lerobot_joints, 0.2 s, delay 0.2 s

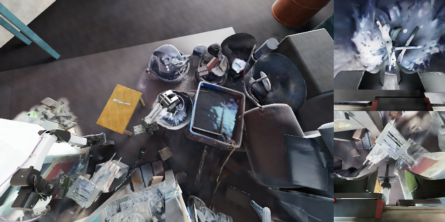R joints -10 86 111 -87 -4 -9, 276 -273 589, 48 -1 -88, -1 -100 0, 87. L joints 118 143 52 14 -8 -30, -151 504 64, -23 13 -97, 51 86 0, 31. Camera 221 358 1477, -26 7 -96, 24 97 1
{"right_j1.pos": -10.2, "right_j2.pos": 85.5, "right_j3.pos": 111.1, "right_j4.pos": -87.4, "right_j5.pos": -4.5, "right_j6.pos": -8.8, "right_grip.pos": 100, "left_j1.pos": 118.0, "left_j2.pos": 143.2, "left_j3.pos": 52.4, "left_j4.pos": 13.5, "left_j5.pos": -8.2, "left_j6.pos": -30.4, "left_grip.pos": 35}

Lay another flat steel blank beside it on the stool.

{"right_j1.pos": -10.2, "right_j2.pos": 85.5, "right_j3.pos": 111.1, "right_j4.pos": -87.4, "right_j5.pos": -4.5, "right_j6.pos": -8.8, "right_grip.pos": 100, "left_j1.pos": 117.7, "left_j2.pos": 145.3, "left_j3.pos": 52.0, "left_j4.pos": 15.4, "left_j5.pos": -8.4, "left_j6.pos": -31.0, "left_grip.pos": 35}
